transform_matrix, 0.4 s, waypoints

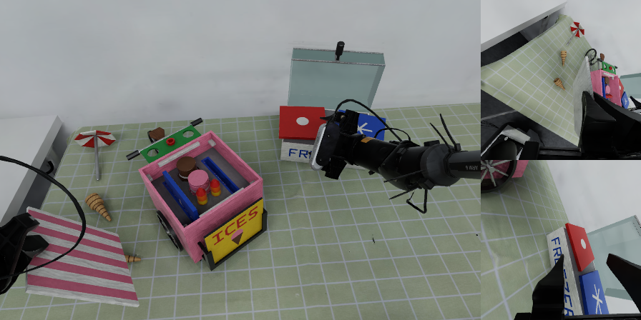R 516 -150 104, 77 43 -48, 62 -31 72, 77. L 206 305 225, 69 -3 -72, 51 -68 53, 5. Camera 17 9 606, 66 3 -75, 0 -100 -5
right matrix: -0.163 0.620 0.767 0.516 0.848 -0.310 0.430 -0.150 0.504 0.721 -0.475 0.104; gripper: 0.077
left matrix: 0.506 0.513 0.694 0.206 0.734 -0.678 -0.035 0.305 0.452 0.527 -0.720 0.225; gripper: 0.005

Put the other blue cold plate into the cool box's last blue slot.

right matrix: 0.068 0.598 0.799 0.511 0.572 -0.679 0.460 -0.190 0.817 0.426 -0.389 0.121; gripper: 0.078
left matrix: 0.506 0.512 0.694 0.206 0.734 -0.678 -0.035 0.305 0.453 0.528 -0.719 0.225; gripper: 0.000
